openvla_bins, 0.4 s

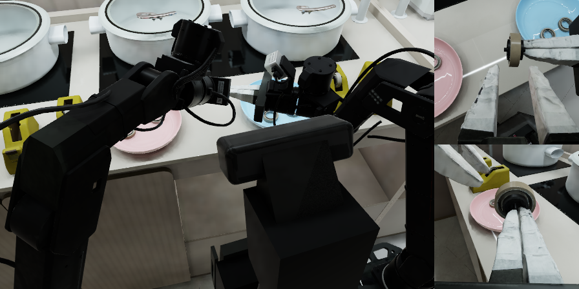R 24 -114 729, -97 -19 17, 26 -74 63, 4. L -11 -112 684, 24 -19 95, 97 15 -21, 28. Camera 658, 0 -64 -77

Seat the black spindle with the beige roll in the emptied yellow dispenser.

128 128 128 128 128 128 0 129 128 130 130 120 133 69
